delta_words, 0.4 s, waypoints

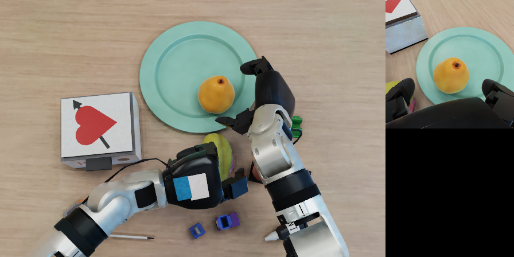R 58 646 248, -68 68 28, 41 4 91, 95, tips -15 23 133, -17 134 128, -46 39 61. L 21 661 107, 26 85 45, 96 -19 -18, 87, tips 10 35 125, 11 138 131, 44 45 57. Camera 728, -2 96 27, 100 2 0

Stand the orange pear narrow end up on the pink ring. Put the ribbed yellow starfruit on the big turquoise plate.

R left 18 down 30 away 11 cw 1 L right 8 down 31 away 20 ccw 1 tipright 1 close 3t500500500i500501500
